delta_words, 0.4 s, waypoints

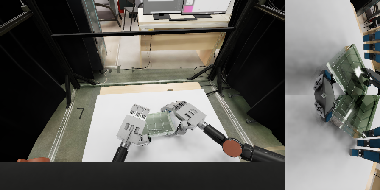R 183 676 330, -5 100 -4, 6 -4 -100, 101, tips -99 -41 148, -153 -187 136, -111 -185 140, -62 -169 138. L -10 659 287, -4 98 18, -18 -18 97, 138, tips -103 38 147, -154 200 130, -123 215 130, -92 230 129. Base. Head 0 50. Camera 701, -1 77 64, 100 1 0

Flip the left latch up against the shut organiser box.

R right 0 close 6t500500500i500500500m500499500 L right 3 away 1 tipaway 0 open 1t501500500i500500500m500500500r500500500 B500500500
